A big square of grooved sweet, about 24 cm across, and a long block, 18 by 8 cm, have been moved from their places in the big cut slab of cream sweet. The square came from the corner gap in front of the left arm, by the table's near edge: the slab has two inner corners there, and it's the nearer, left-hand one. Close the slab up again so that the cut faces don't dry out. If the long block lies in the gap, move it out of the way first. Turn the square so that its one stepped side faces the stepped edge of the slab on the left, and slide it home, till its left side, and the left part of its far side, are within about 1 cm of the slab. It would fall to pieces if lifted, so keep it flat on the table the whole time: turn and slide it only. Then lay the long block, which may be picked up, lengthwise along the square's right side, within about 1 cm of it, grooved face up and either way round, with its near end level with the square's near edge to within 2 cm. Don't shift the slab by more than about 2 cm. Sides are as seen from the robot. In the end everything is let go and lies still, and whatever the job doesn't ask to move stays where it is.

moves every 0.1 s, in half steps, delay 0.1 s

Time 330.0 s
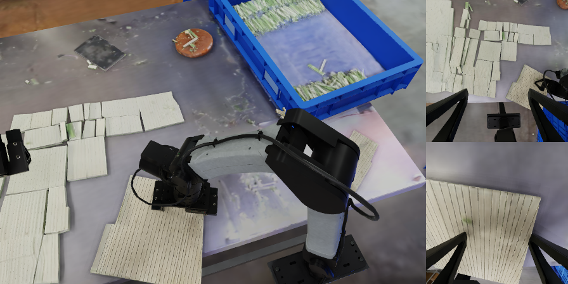C557 R475698330486599500599514497098 L404625320489590543596498529098

R442492505499484513500
R448492501497484512500
R448492501497486512500
R448492501497486512500
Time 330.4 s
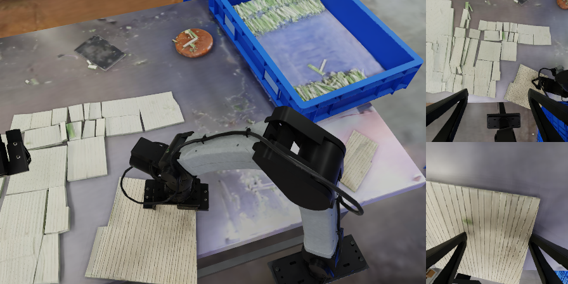C557 R470698331486599499599514503098 L404625320489590543596498529098

R457492500498490510500
R458492498498490510500
R458492498498490510500
R455492500498490510500
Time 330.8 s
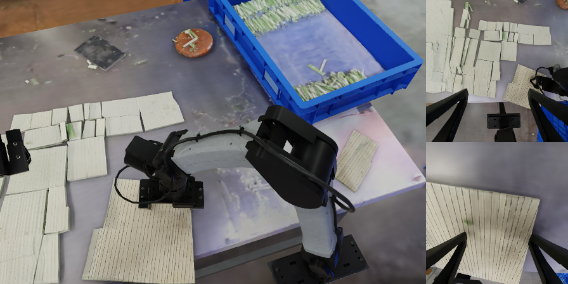C557 R468698331486599498599514506098 L404625320489590543596498529098

R460492499498490510500
R465492497498492510500
R469492497498494510500
R469494497498496510500
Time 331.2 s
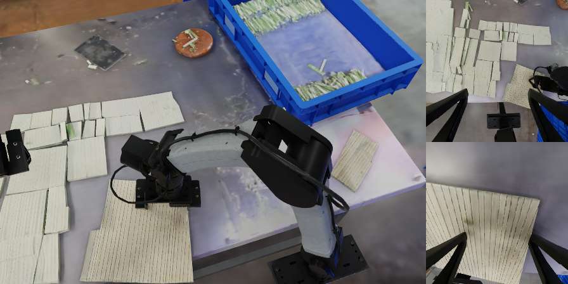C557 R467698332486599498599514508098 L404625320489590543596498529098

R469492497498496510500
R471492497498496510500
R473494498498496510500
R482494497499498508500
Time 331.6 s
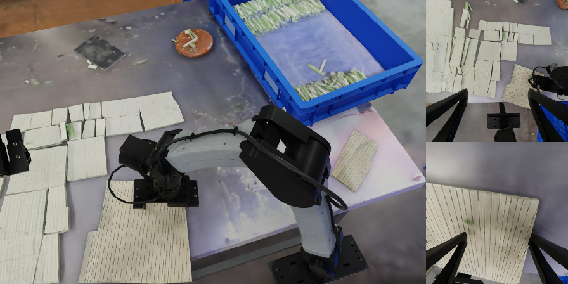C557 R464697332484599498598516509098 L404625320489590543596498529098

R487496499
R494498500
hold
hold
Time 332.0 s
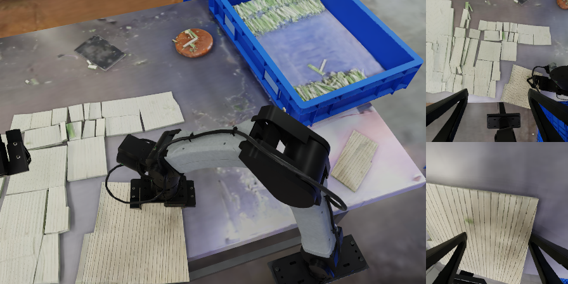C557 R463697331481598497598519510098 L404625320489590543596498529098

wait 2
R498498499500496500500
R493498497500490500500
R482498497500486500500
R475500497501482498500
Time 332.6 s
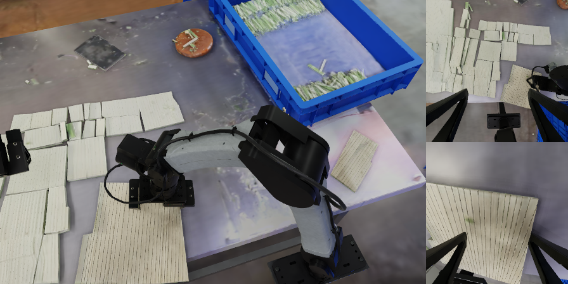C557 R461697331480598497597520513098 L404625320489590543596498529098

R468500498499480497500
R467500498500480496500
R465500495500480496500
R466502493500480494500
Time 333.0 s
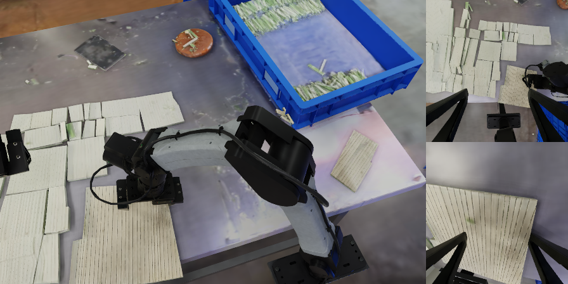C557 R452697332479598495595522523098 L404625320489590543596498529098

R471502491498480493500
R476504491498482493500
R485502488497488492500
R492504488498492493500
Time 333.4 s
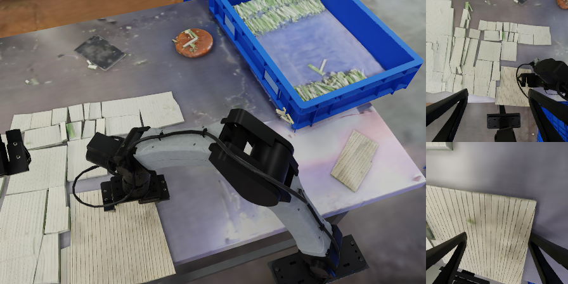C557 R446697331480598494593521530098 L404625320489590543596498529098

R500504489498496493500
R502504490
R517500496
R528498500
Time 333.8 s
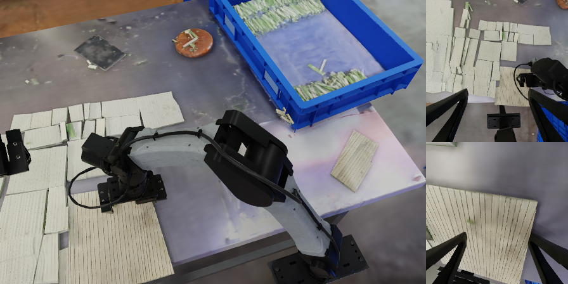C557 R446697331481598493593520531098 L404625320489590543596498529098

R530498501
R535488503
R541480505
R540466503498500495500
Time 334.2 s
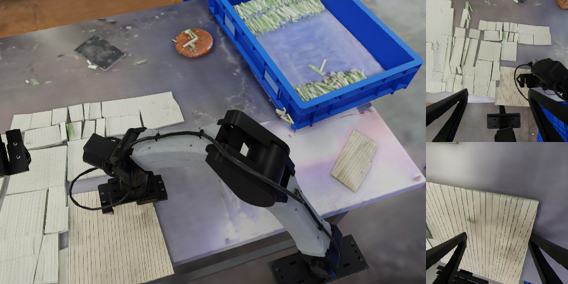C557 R446697331480598493592521533098 L404625320489590543596498529098

R536450506
R532452506
R527458508
R520464510
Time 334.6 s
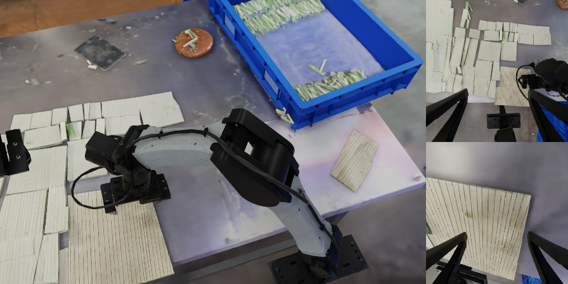C557 R448695330481598492592520533098 L404625320489590543596498529098

R520470510
R517470511
R517470511
R513472510
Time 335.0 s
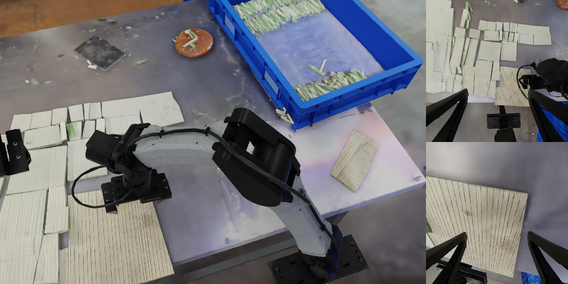C557 R449693331482598492592520533098 L404625320489590543596498529098

R510482506
R506494502
R504504501
R502504501
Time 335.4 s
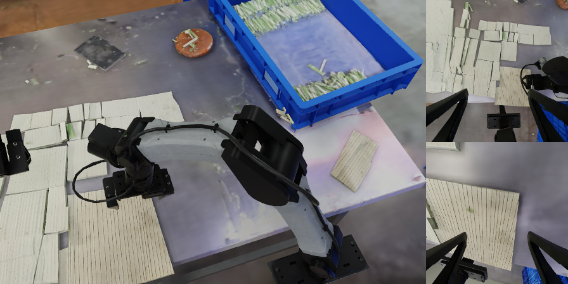C557 R450690331481598492592520532098 L404625320489590543596498529098

R500504500
R500504500
hold
R500504500
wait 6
R502504501
R502504501
hold
hold
R501500498501490496500
R501496496503478493500
R497490481507456488500
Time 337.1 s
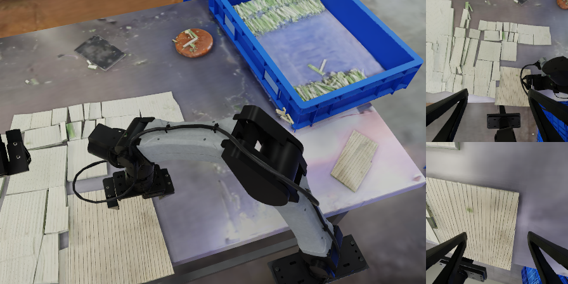C557 R450689331482598492592520535098 L404625320489590543596498529098

R493492467509438482500
R493500431514418475500
R495508397516402470500
R496514374521392469500
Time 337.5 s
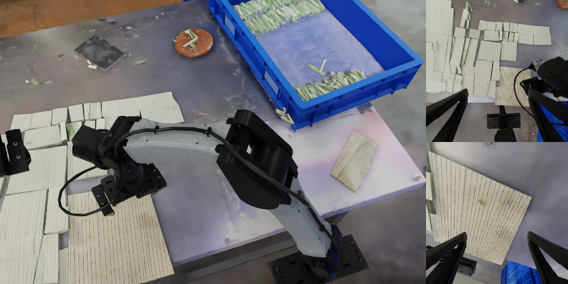C557 R446686324490599494575511565098 L404625320489590543596498529098

R494518367524390471500
R496524378528392477500
R494526388531394480500
R497528419532402485500
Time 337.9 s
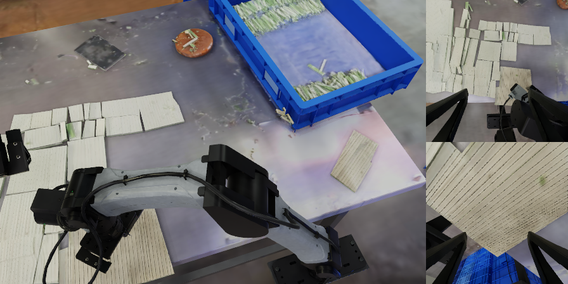C557 R443688301500600504528496596098 L404625320489590543596498529098

R494528444532408491500
R497526475526426493500
R496526494523440496500
R499532504516462498500
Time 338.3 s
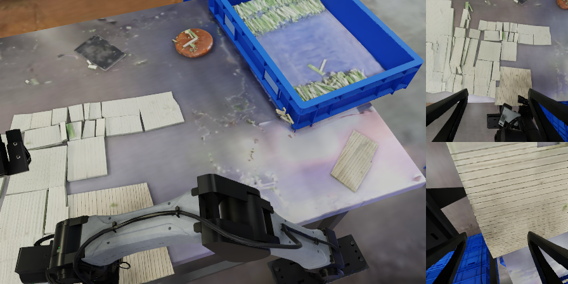C557 R442690293498599516487484598098 L404625320489590543596498529098

R499534504510476497500
R496530499504488500500
R495526496504492501500
R500528496
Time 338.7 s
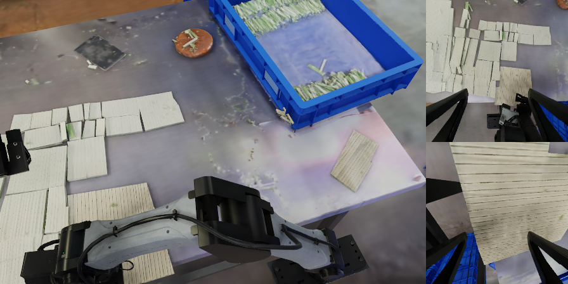C557 R442693294496598520479480596098 L404625320489590543596498529098

R504526495
R502520494
R502516494
R505516493
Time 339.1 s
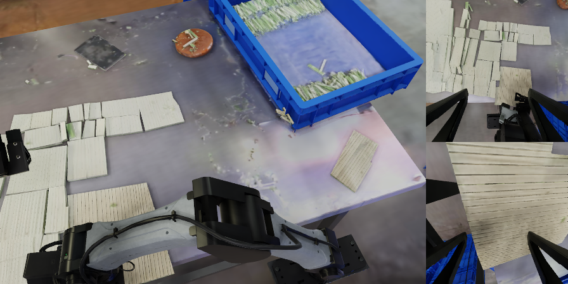C557 R441694294495598520479480596098 L404625320489590543596498529098

R505516493
R507516494
R507514494
R506514496
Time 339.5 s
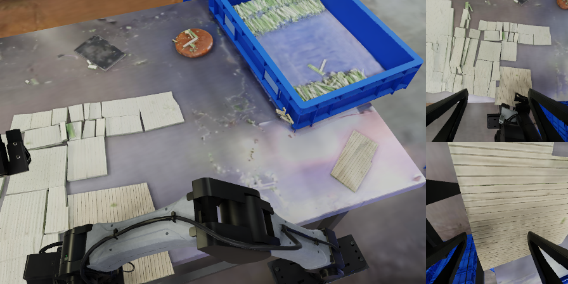C557 R442695294495598520478479595098 L404625320489590543596498529098

R504510500
R502508501
hold
hold
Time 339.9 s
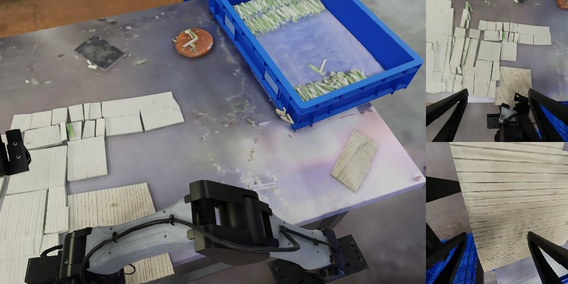C557 R442696293497598521477479595098 L404625320489590543596498529098

hold
R498500506
R497500512
R494500521
R492498531
R488498541
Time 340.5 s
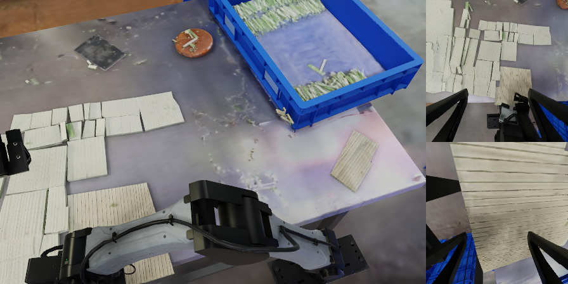C557 R442697295497598521476479595098 L404625320489590543596498529098

R485496548
R483494549
R479490548
R477488549
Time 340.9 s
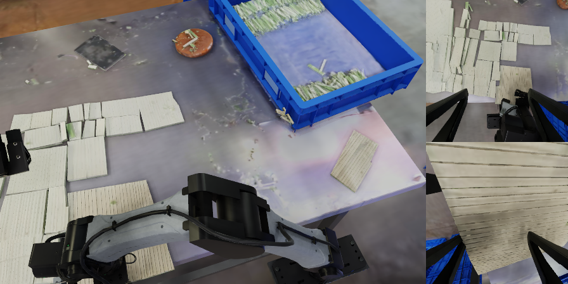C557 R442698301499598520476480595098 L404625320489590543596498529098

R476488551
R476490551
R473488563502502505500
R472488571504504506500
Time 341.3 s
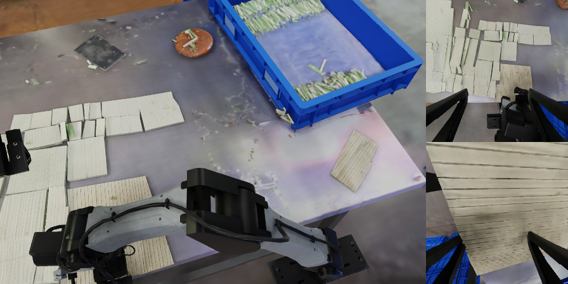C557 R442699302500599516473485595098 L404625320489590543596498529098

R474486578508506507500
R475484576513508510500
R476482577515508510500
R480480563515508510500
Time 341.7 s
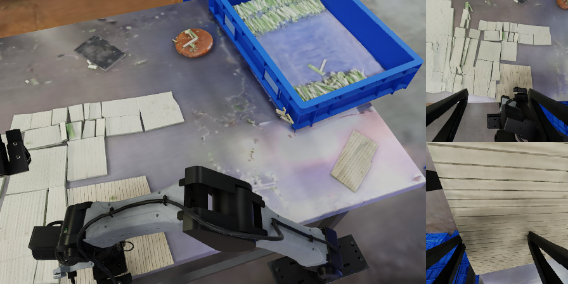C557 R441699302502599513471488595098 L404625320489590543596498529098

R483478549515508510500
R482480551515508510500
R484470545515508510500
R485462537515510510500
R485446537515510510500
R485432539515508510500
R483434538515508512500
R482440534513508511500
R490454526507508509500
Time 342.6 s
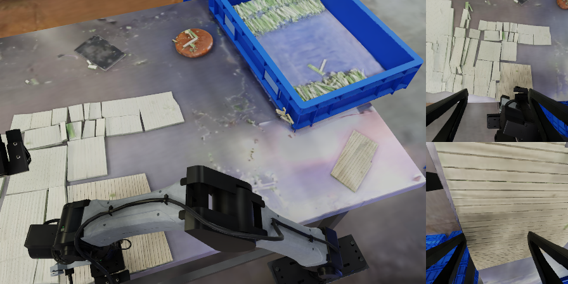C557 R440696304501598518472483595099 L404625320489590543596498529098

R489456522505506510500
R490458520505506510500
R489458517505506510500
R489460517503506510500
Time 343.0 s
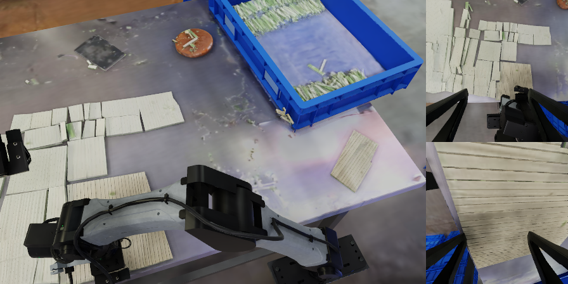C557 R440695306501598520473481595098 L404625320489590543596498529098

R489464511503504510500
R495476502500502506500
R500492494
R502506490
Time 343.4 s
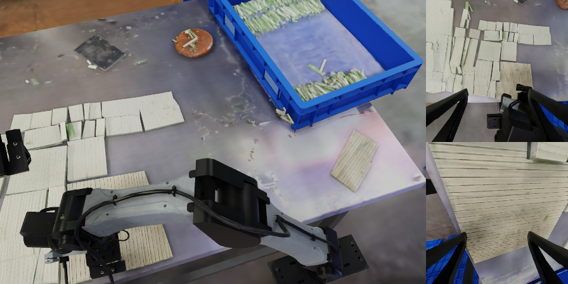C557 R439689308496598521476478595098 L404625320489590543596498529098

R502510490
R501510492
R500510494
R500510494
R500510494
R500508496
R501508496
R501508498
R501508498
R501508498
R501508498
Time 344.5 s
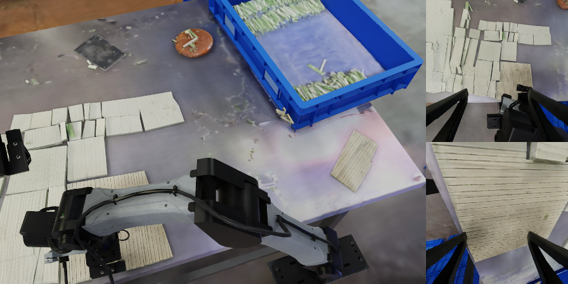C557 R439689308497598521476479595098 L404625320489590543596498529098

R501508498
R501508498
R500506500
hold
hold
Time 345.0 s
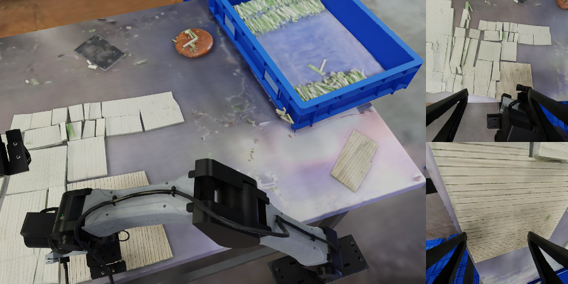C557 R439690307498598521476479595098 L404625320489590543596498529098

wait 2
R503502488
R502504477
R502514477
R502520484500498500500
R502526494
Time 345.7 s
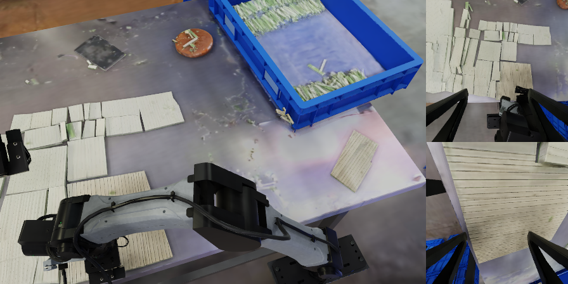C557 R438691304496598521475479594098 L404625320489590543596498529098

R506524502
R505526504
R507526503
R507526503
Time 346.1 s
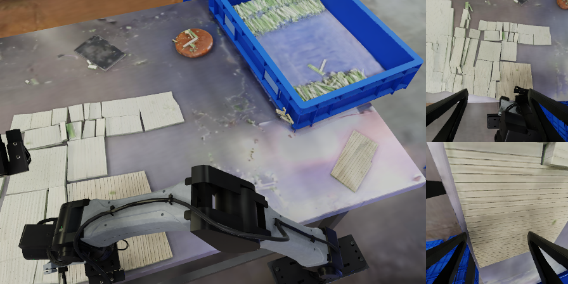C557 R438693304496598521475479594098 L404625320489590543596498529098

R507526503
R507524503
R507520503
R507516503
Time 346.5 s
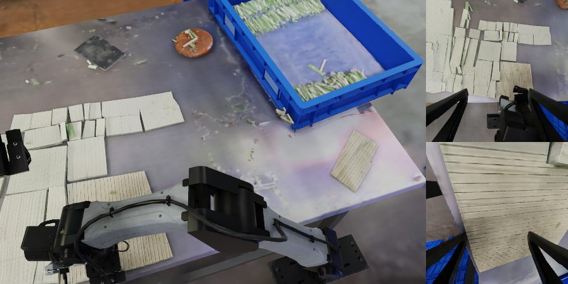C557 R438695304496598521475479594098 L404625320489590543596498529098

R507514503
R509514504
R509512504
R509512504
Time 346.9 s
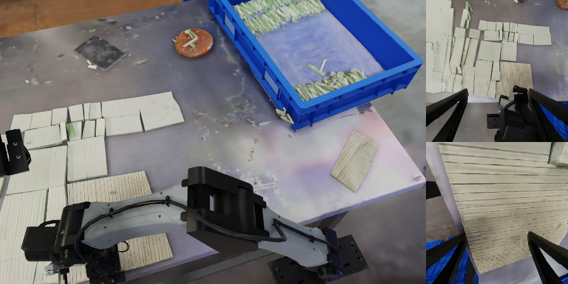C557 R438696304496598521475479594098 L404625320489590543596498529098

R509510504
R506506502
R503502503
hold
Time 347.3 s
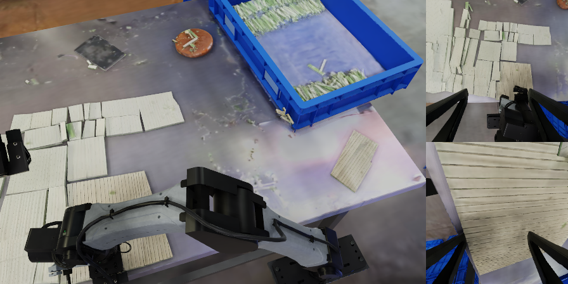C557 R439697304497598521475479594098 L404625320489590543596498529098

hold
R498498506
R498500510
R495498517
R492500525
R489498534
R487498540
R487498540
